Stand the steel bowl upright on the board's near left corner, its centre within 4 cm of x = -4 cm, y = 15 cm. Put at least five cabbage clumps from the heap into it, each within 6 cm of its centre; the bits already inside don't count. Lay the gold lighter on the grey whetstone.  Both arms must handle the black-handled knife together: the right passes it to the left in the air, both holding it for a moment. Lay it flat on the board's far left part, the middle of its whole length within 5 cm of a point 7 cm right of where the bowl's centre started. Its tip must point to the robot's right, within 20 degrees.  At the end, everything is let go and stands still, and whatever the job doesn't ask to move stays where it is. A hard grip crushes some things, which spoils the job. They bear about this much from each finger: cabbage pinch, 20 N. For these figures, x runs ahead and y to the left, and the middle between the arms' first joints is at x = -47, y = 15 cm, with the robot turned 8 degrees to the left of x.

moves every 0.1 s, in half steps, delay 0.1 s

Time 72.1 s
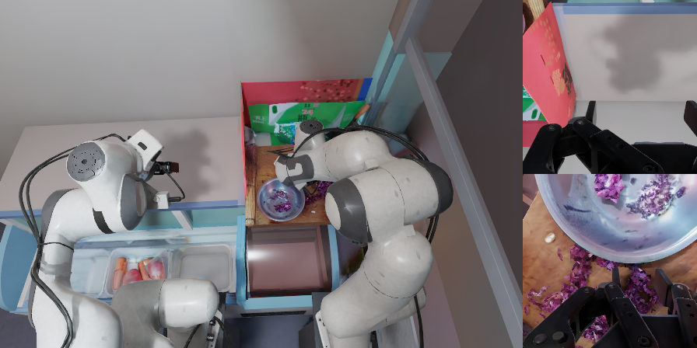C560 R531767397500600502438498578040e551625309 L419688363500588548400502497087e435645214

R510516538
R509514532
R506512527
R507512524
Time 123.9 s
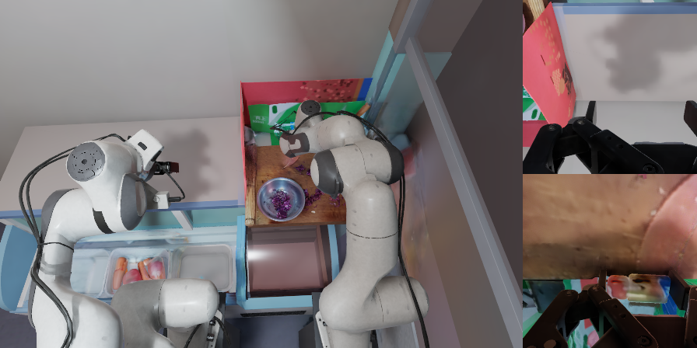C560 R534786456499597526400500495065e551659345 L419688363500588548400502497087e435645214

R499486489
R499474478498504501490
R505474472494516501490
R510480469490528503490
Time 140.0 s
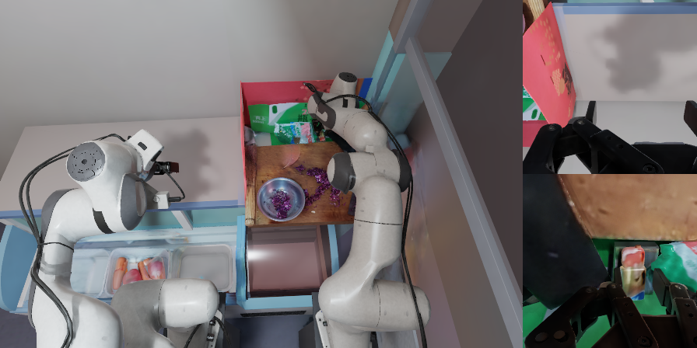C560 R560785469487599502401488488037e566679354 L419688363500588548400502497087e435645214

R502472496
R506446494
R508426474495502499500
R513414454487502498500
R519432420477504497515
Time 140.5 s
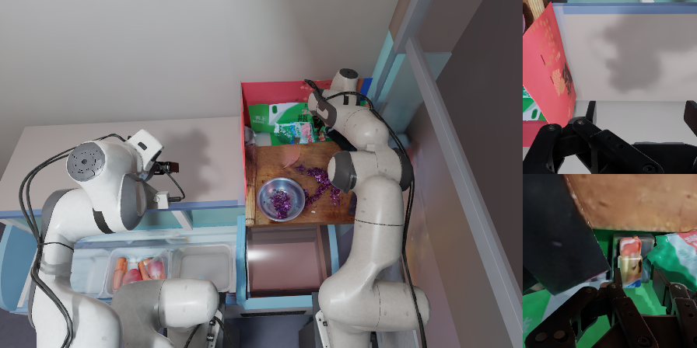C560 R561778469488599503401488488037e566676353 L419688363500588548400502497087e435645214

R522450398472508495515
R521468384468510496512
R517484405475508496500
R514484404475508496500
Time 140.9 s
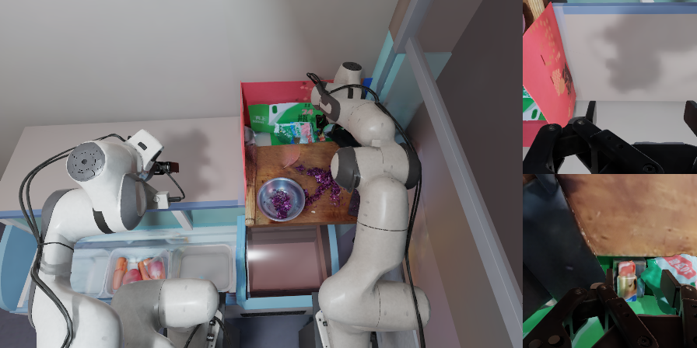C560 R563771459490599493401489491052e566667350 L419688363500588548400502497087e435645214

R516484399472508495500
R517480389468510496500
R514480411475508496500
R514478411475508496500
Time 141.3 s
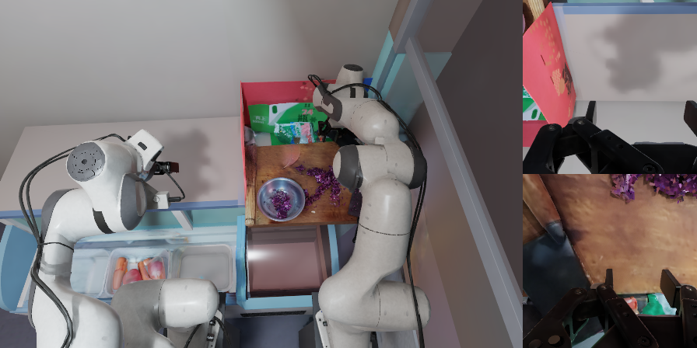C560 R565770446491598481401490494052e566662347 L419688363500588548400502497087e435645214

R515478406474510494500
R517476393469510495500
R511478415476508495500
R512476412476508495500
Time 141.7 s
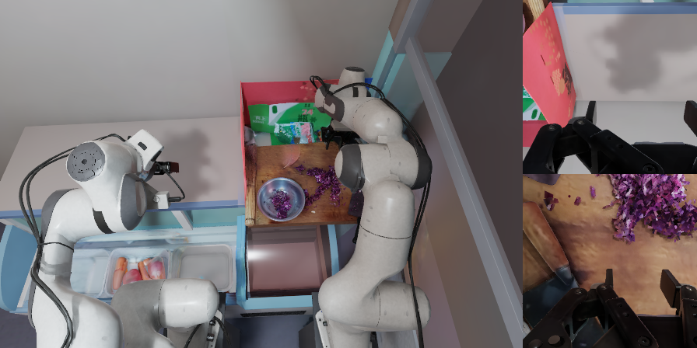C560 R568768435492595469400491498052e566657345 L419688363500588548400502497087e435645214

R512476408474508494500
R514474395471510494500
R511478418476508495500
R510476416476508495500
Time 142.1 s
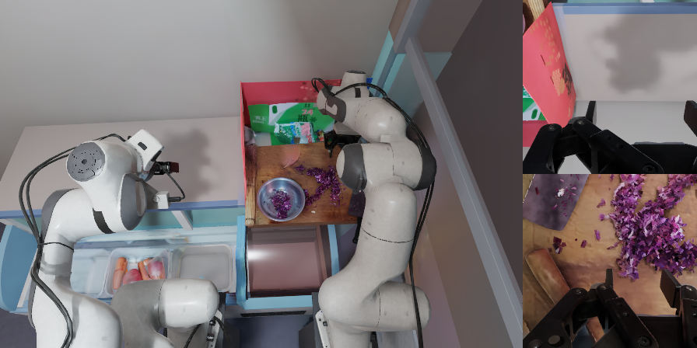C560 R570766423493591459400494502052e566654342 L419688363500588548400502497087e435645214

R511474411474508494500
R513474398471508494500
R510476421478508494500
R511478418478508494500
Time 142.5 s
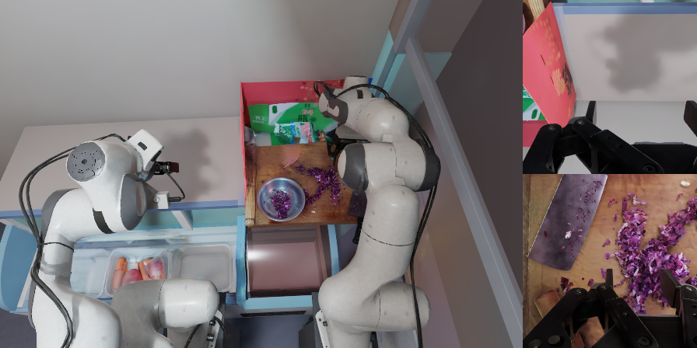C560 R572764411494585448400496505052e566651340 L419688363500588548400502497087e435645214

R512476412476508495500
R514474400474508494500
R511478422478506494500
R515484422481506495500
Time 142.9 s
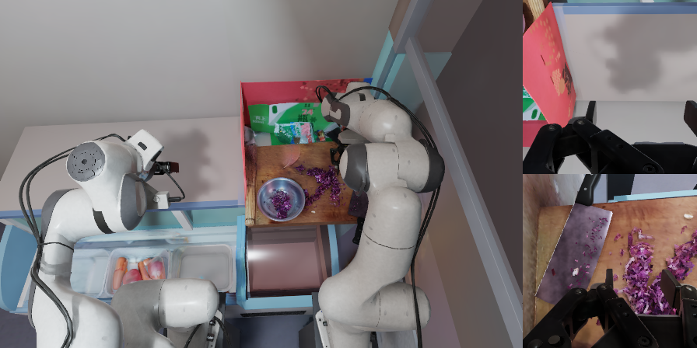C560 R574763399494579439400499508052e567648338 L419688363500588548400502497087e435645214

R518490418484506496500
R523496406482508497500
R519494425486506496500
R522500425489506497500
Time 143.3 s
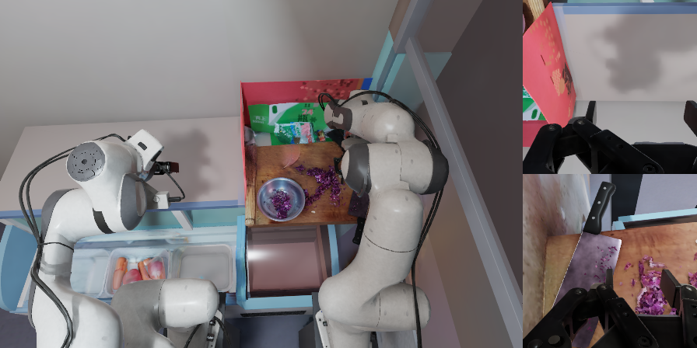C560 R577764388495574433400502510052e567646336 L419688363500588548400502497087e435645214

R525506431494504497500
R528512431
R527516439
R523514448
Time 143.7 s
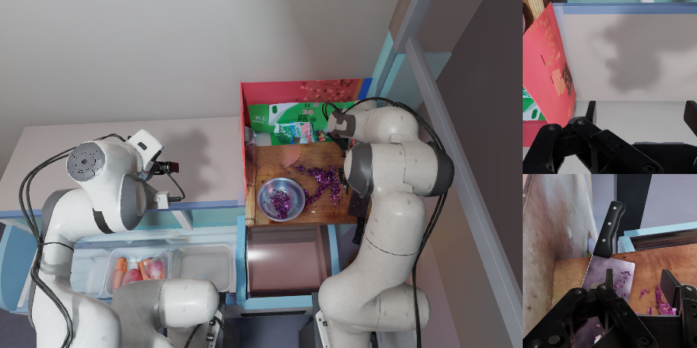C560 R581766378495570429401504511052e568643334 L419688363500588548400502497087e435645214

R520510459
R516506468
R514504476
R511502482
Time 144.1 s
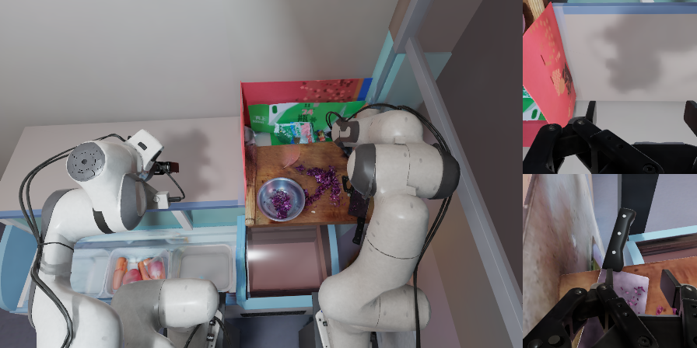C560 R584769371495570429401505512052e569641332 L419688363500588548400502497087e435645214

R510502485
R511502487
R511502487
R512500489
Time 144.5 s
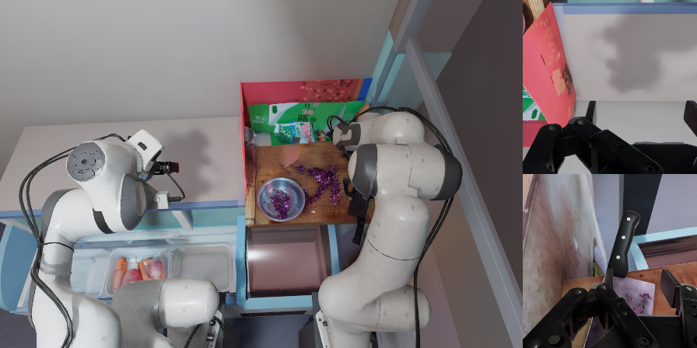C560 R585770369495570429401505512052e569641331 L419688363500588548400502497087e435645214

R509498495
R506494499
R504492502
R504492502
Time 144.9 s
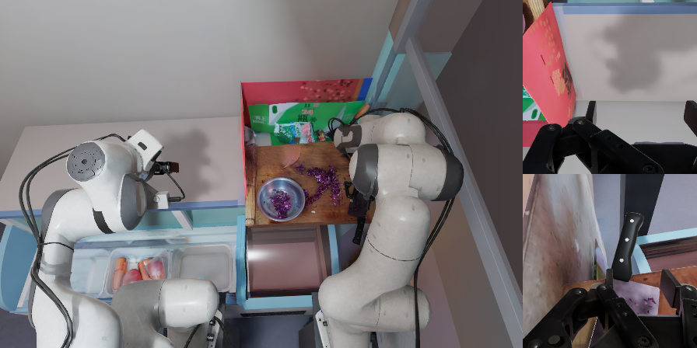C560 R586771367495570429401505512052e569640331 L419688363500588548400502497087e435645214

R504492502
R504494502
R504494502
R502496503
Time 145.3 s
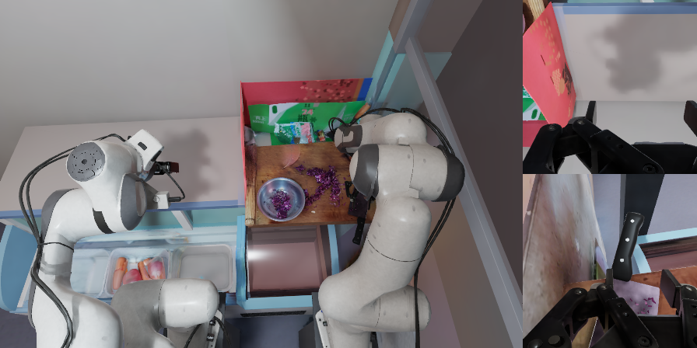C560 R586771367495571430401504512052e569640330 L419688363500588548400502497087e435645214

hold
hold
R496502500
R496502500
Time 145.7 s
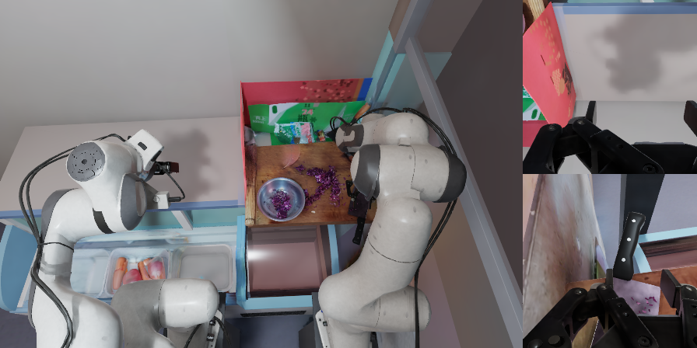C560 R587770368494571430401504512052e570639330 L419688363500588548400502497087e435645214

hold
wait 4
R502514483498502501500
R504526463
R505538451
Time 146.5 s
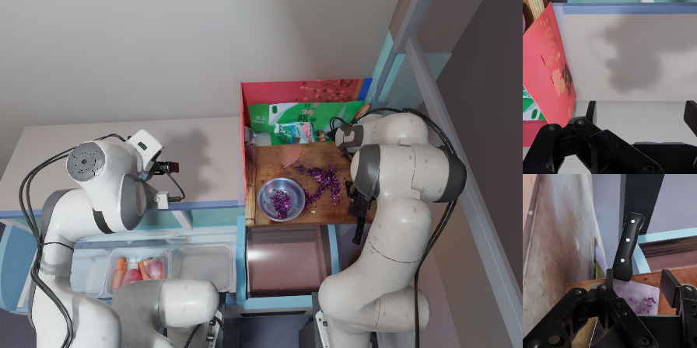C560 R587771367494571430401503512052e570639330 L419688363500588548400502497087e435645214

R504542450
R504534459
R505532472
R506528483
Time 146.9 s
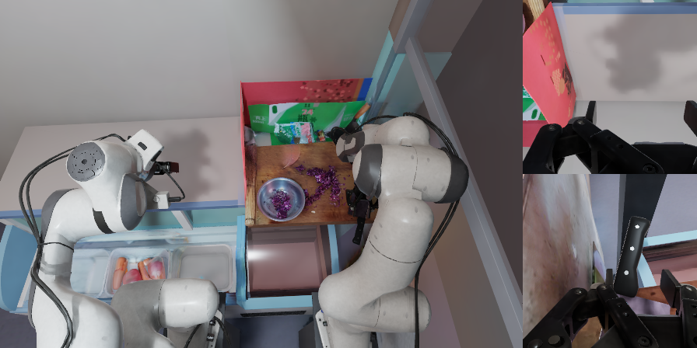C560 R587776360493571430401503513052e571639330 L419688363500588548400502497087e435645214

R508526491
R508526493
R509522495
R508524498
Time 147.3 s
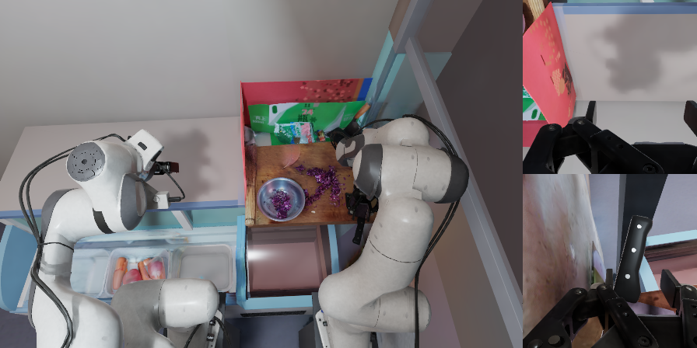C560 R587779358493571430401503513052e571640330 L419688363500588548400502497087e435645214

R509524500
R509526500
R509524500
R508520502
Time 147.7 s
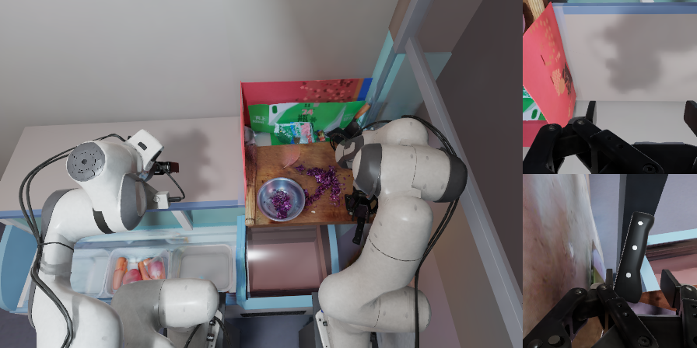C560 R587781358493571430401503513052e571641331 L419688363500588548400502497087e435645214

R508514502
R508510502
R509508504
R509508504
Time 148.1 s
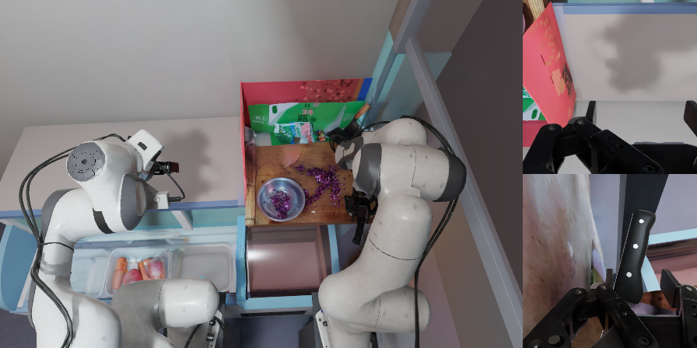C560 R587783358493571430401503513052e571641332 L419688363500588548400502497087e435645214

R509508504
R507506505
R505504504
R502502503
hold
